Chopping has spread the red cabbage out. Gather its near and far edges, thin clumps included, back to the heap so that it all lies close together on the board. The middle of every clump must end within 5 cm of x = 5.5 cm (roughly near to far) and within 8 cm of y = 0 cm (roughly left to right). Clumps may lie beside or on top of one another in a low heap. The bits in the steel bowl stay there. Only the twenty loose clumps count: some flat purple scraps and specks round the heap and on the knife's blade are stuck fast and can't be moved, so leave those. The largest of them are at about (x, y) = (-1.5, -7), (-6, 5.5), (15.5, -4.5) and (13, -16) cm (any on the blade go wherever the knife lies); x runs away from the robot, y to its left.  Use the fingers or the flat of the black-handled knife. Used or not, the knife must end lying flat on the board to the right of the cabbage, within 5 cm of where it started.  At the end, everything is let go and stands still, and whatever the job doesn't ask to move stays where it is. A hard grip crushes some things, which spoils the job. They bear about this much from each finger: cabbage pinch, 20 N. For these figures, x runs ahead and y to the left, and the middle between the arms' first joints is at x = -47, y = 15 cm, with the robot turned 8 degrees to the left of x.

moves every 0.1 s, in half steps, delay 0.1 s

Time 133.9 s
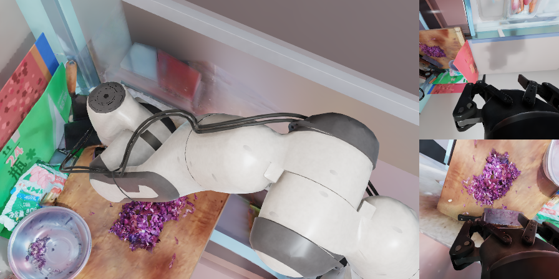C566 R457791361500600500400500492088e536660302 L436716206455587521452496412088e576675149

R499506502
R496504502
R496504502
R495504504
R495504504
R495504504
R496504502
R495504501
R495502501
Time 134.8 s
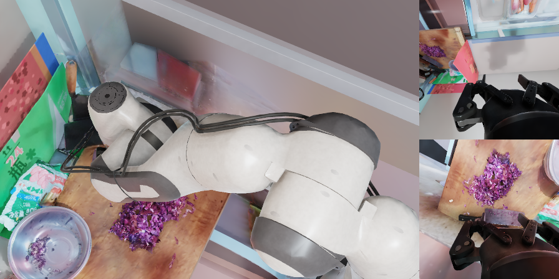C566 R458791361501600499400500492088e536660302 L436716206455587521452496412088e576675149

R494502503
R494500503
R494500503
R496500502
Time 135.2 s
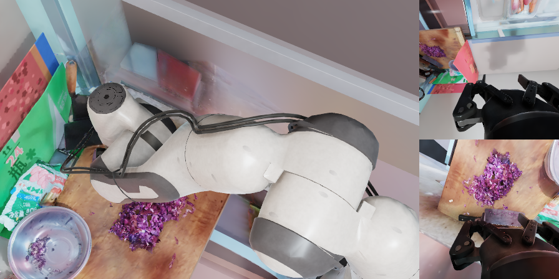C566 R457792361501600500400501492088e536660302 L436716206455587521452496412088e576675149

R496500502
hold
hold
hold
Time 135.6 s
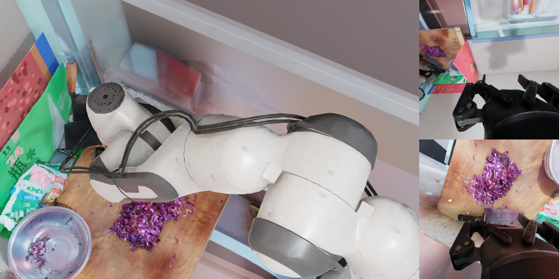C566 R457792361501600500400501492088e536660302 L436716206455587521452496412088e576675149

hold
hold
hold
hold
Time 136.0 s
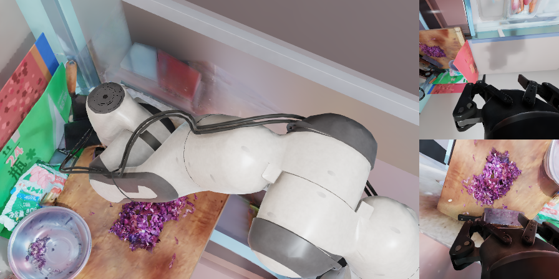C566 R457792361501600500400501492088e536660302 L436716206455587521452496412088e576675149

hold
hold
hold
hold
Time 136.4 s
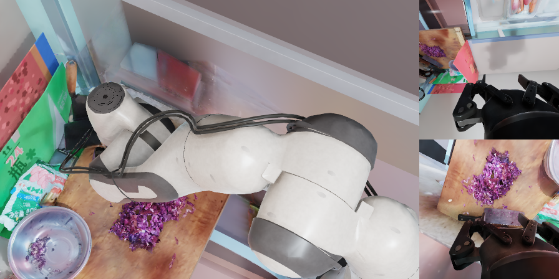C566 R457792361501600500400501492088e536660302 L436716206455587521452496412088e576675149

hold
hold
hold
hold
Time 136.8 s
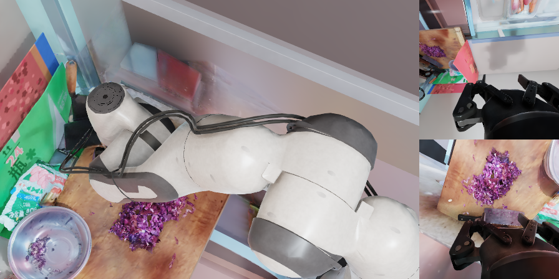C566 R457792361501600500400501492088e536660302 L436716206455587521452496412088e576675149

done
